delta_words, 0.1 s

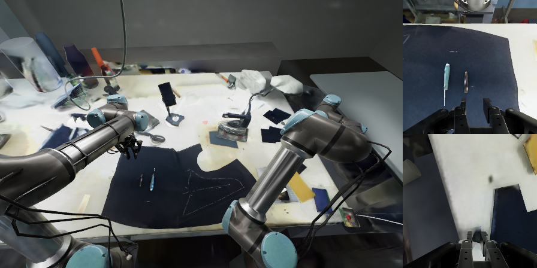R 676 889 712, 0 100 0, -97 0 25, 17. L -374 763 494, 2 93 -37, -100 0 -6, 32. Camera 907, -1 76 65, 100 1 0

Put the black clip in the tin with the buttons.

R up 11 tipaway 0 close 17 L right 0 close 1
